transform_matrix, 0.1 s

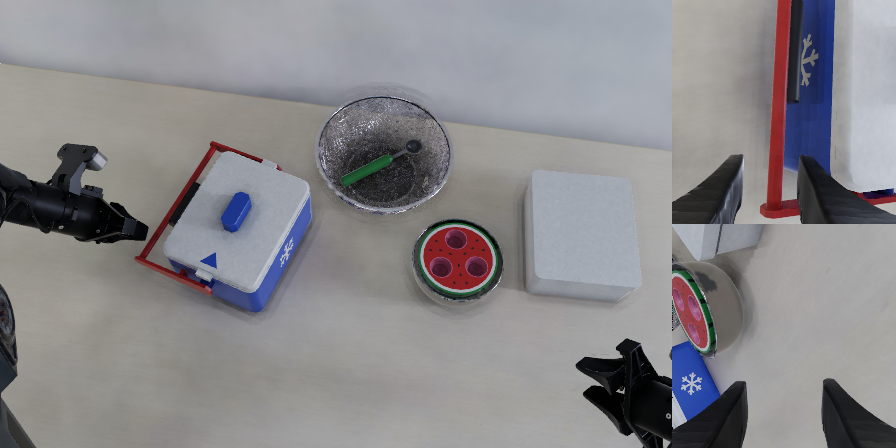R 277 -291 112, 46 57 -68, -56 -41 -72, 40. L 392 355 107, 27 -52 -81, -23 -85 47, 30. Camera 8 -3 963, 45 7 -89, 16 -99 0
right matrix: 0.690 -0.557 0.462 0.277 -0.713 -0.412 0.567 -0.291 -0.126 -0.721 -0.682 0.112; gripper: 0.040
left matrix: 0.934 -0.232 0.273 0.392 -0.061 -0.853 -0.518 0.355 0.353 0.467 -0.810 0.107; gripper: 0.030

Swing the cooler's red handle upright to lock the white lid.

right matrix: 0.690 -0.557 0.462 0.277 -0.713 -0.412 0.567 -0.291 -0.125 -0.721 -0.682 0.112
left matrix: 0.937 -0.249 0.247 0.400 -0.079 -0.836 -0.543 0.336 0.341 0.489 -0.803 0.082
